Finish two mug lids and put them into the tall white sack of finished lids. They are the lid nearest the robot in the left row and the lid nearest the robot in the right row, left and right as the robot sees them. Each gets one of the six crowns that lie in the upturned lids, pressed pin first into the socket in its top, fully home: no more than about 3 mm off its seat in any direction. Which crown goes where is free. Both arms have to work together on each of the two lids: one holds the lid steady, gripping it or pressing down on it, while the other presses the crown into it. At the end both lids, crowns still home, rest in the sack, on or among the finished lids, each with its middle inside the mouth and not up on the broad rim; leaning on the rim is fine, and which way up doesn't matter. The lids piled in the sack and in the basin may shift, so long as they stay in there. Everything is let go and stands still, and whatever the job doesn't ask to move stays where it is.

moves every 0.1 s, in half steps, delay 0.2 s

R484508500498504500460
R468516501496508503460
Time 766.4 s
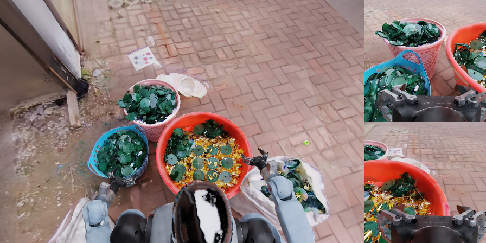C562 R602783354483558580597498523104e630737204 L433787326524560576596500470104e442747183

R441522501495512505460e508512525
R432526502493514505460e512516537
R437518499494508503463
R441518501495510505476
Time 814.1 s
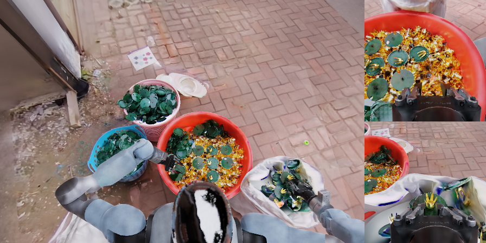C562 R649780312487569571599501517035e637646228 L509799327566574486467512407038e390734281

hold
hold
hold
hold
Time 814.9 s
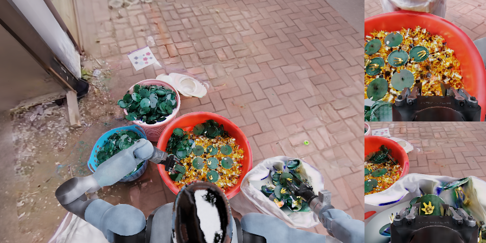C562 R649779312487569571599501517040e636645226 L509799327566574486467512407038e390734281

R497460492
R484470502
R473466508e472480476
R473462508e470478476
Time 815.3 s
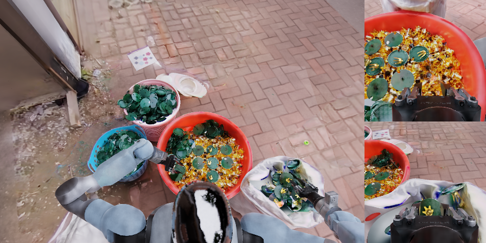C562 R649770309487569571599501517040e629638223 L509799327566574486467512407038e390734281

R475470508
R484482504
R487486506
R489484506
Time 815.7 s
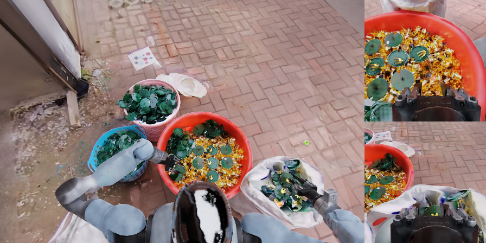C562 R644764310487569571599501517040e624634220 L509799327566574486467512407038e390734281

R489486506
R491488505
R490490503
R492490503
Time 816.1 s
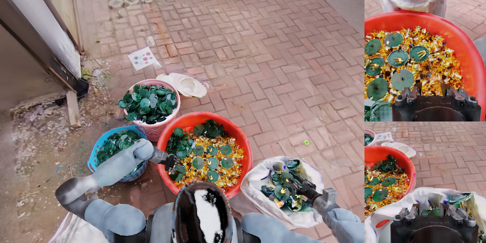C562 R642761311487569571599501517040e622632219 L509799327566574486467512407038e390734281

R493490505
R495490505
R496494503
R500496502
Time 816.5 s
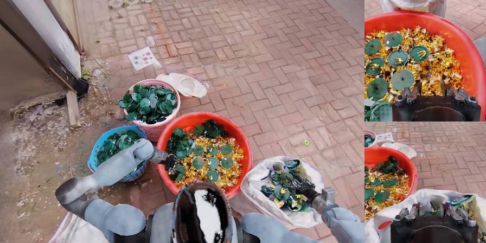C562 R640760311487569571599501517040e621631219 L509799327566574486467512407038e390734281

hold
hold
hold
hold
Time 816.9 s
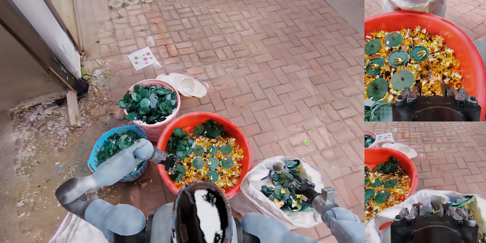C562 R640760311487569571599501517040e620631219 L509799327566574486467512407038e390734281

hold
hold
hold
hold
